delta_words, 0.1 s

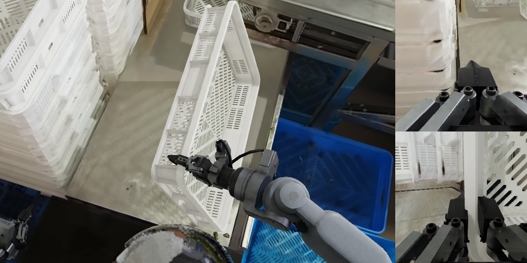R -5 935 391, -82 37 44, 35 93 -12, 12. L -370 1109 317, 32 31 89, 94 0 -34, 0. Camera 1324, 5 89 44, 100 -6 0

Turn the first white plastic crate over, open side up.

R left 32 down 9 away 13 tipnear 2 tipright 4 close 11 L right 0
